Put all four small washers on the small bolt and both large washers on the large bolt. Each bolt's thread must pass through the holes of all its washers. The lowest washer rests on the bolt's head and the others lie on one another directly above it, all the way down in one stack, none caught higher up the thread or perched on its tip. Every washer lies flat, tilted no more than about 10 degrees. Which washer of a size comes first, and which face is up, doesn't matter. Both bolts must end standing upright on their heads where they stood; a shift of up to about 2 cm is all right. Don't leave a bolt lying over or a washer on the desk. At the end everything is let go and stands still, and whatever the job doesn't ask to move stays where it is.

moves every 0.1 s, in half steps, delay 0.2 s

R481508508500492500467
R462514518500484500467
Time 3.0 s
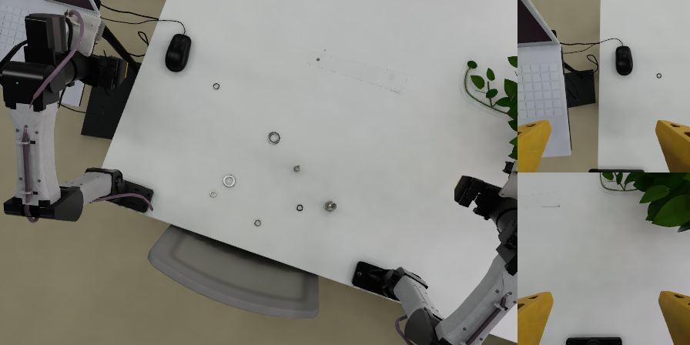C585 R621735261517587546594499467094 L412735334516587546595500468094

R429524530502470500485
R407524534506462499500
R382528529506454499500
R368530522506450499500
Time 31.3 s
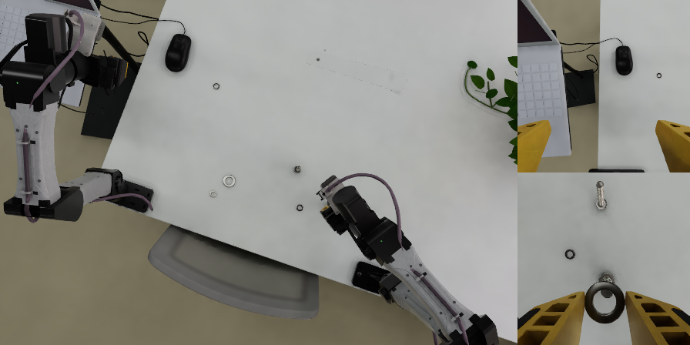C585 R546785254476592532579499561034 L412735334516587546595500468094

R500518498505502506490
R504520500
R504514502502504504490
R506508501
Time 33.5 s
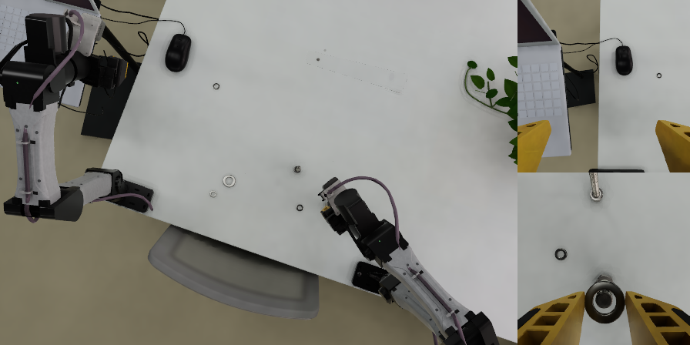C585 R547792254474590534580500560034 L412735334516587546595500468094

R501510494
R503512492498498498490
R503510492498498498490
R501504494
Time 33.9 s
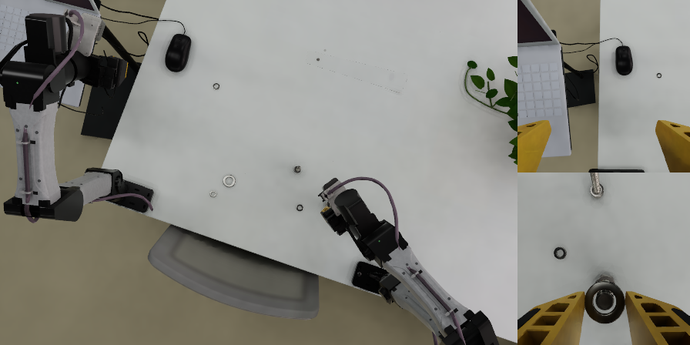C585 R548794253474591534580501560034 L412735334516587546595500468094

R500502496
R500504496498498498490
R500510496496498496490
R500514496493498495490
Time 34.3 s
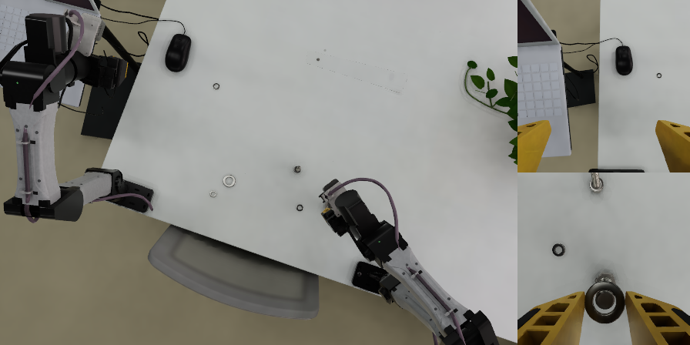C585 R548795253474591534580501560034 L412735334516587546595500468094

R500516496493498495490
R500514496493498495490
R500508496
R500506496
R500506498
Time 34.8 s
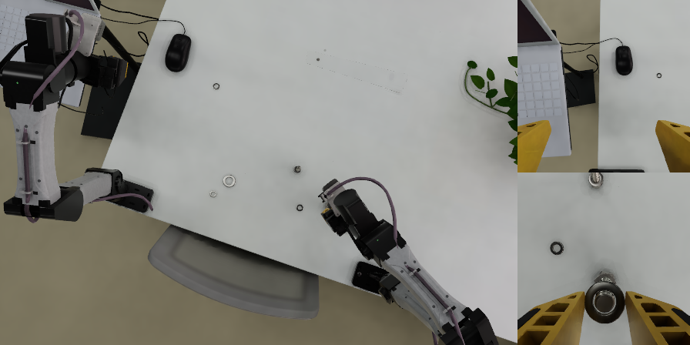C585 R548796253475591532580501560034 L412735334516587546595500468094

R500506498
R498504498
hold
hold
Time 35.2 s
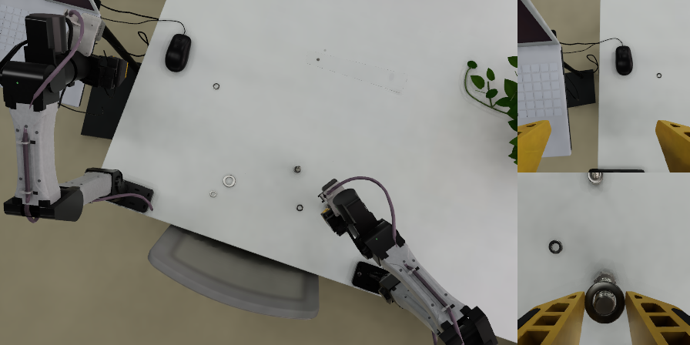C585 R548797252476592531580501560034 L412735334516587546595500468094

R498496502
R496496502
R496494502
R496494502
R498494504
R498496504
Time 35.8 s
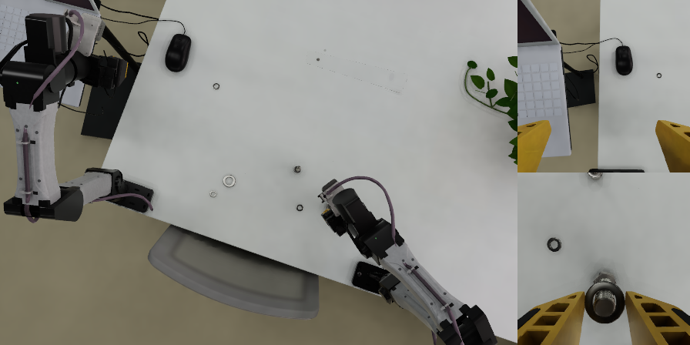C585 R549797252477593530580501560034 L412735334516587546595500468094

R498496502
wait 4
R500506500
R500512500
R500512500
R502520498502500502490
R504526496
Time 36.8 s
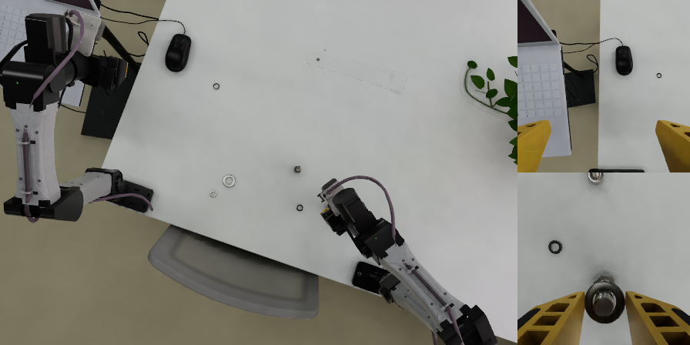C585 R548797253476592531580501560034 L412735334516587546595500468094

R507536489500500500490
R510538485
R511538487498500500490
R509538487500502500490
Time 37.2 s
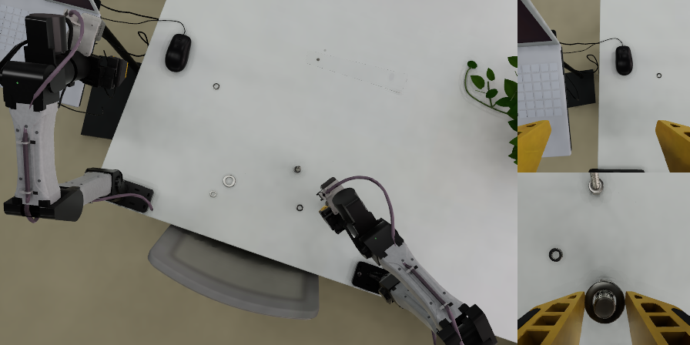C585 R547798254474590534580501560034 L412735334516587546595500468094

R508540485500500500490
R510540485500500500490
R511538487500502500490
R513540487500502500490
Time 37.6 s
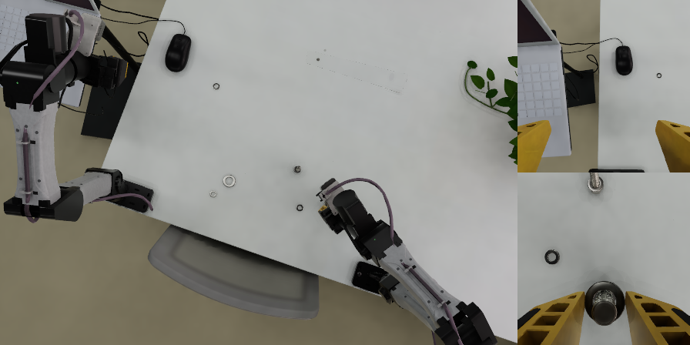C585 R547801255472588537580501560034 L412735334516587546595500468094

R513538487500502500490
R512532483
R512528483
R512522485
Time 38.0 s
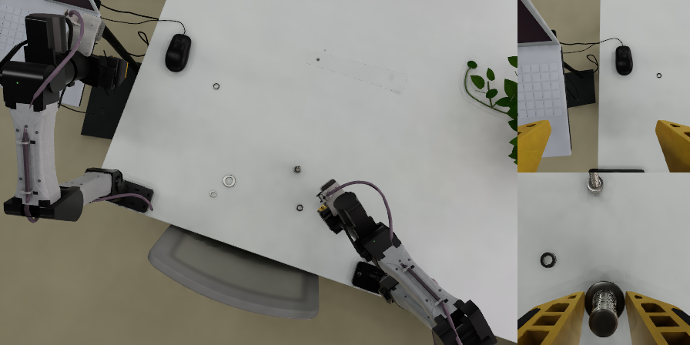C585 R546803255470587539580500560034 L412735334516587546595500468094

R512522485
R512522485
R512522485
R509518489
R505510493
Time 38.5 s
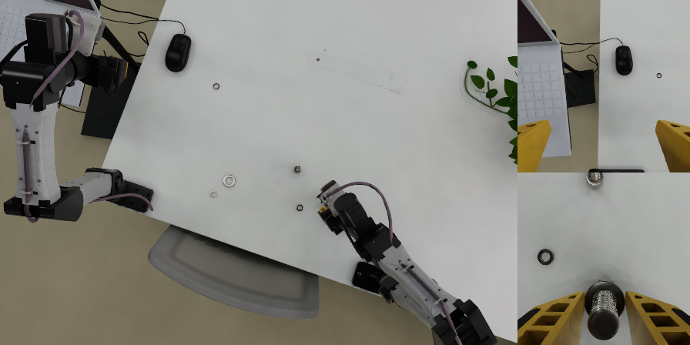C585 R547805253471588538580501560034 L412735334516587546595500468094

R502504498
hold
hold
hold
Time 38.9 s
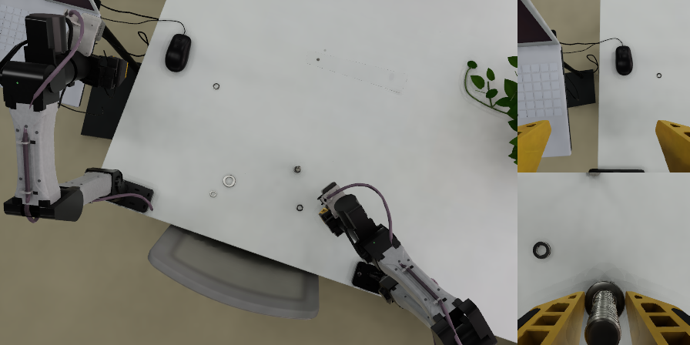C585 R548806253471588538580501560034 L412735334516587546595500468094

R500502500498500500520
R500502498500500500520
R500502498500500500517
hold
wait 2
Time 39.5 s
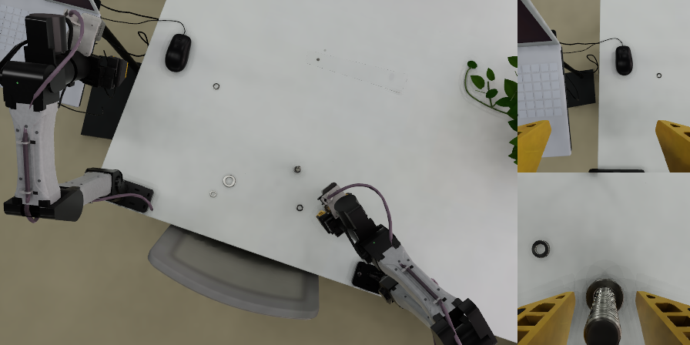C585 R548806253471588538580501560053 L412735334516587546595500468094

R491478513507500505500
R482458524513500509500
R482436524513500509500
R484418524511500509500
R473394525511496509500
R462382524511494509500
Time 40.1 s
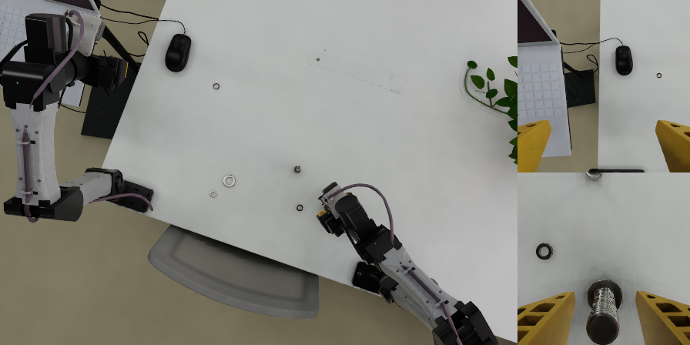C585 R547800253470587539580501560053 L412735334516587546595500468094

R419398533511484509500
R379420537511474509500
R359452537507472505500
R355470538507474505500
